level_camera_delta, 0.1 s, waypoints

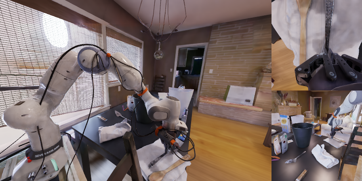R 203 497 490, 0 100 0, -56 0 83, 11. Camera 544, 0 23 97, 100 -1 0

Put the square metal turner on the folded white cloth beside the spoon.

R500501501500500501489
